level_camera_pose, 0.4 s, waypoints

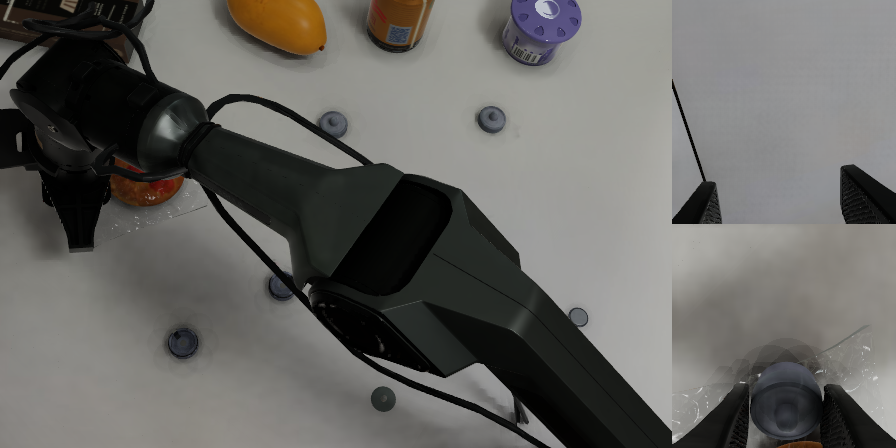R -177 679 320, -21 97 15, -14 -18 97, 29. L -228 451 467, 17 8 98, 98 8 -18, 50. Camera 708, 10 92 39, 99 -10 0
R456670330479597515486482597029 L443613367517508598598508482050

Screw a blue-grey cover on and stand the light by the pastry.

R455670330478596515483481597017 L443613367517509598598508482050
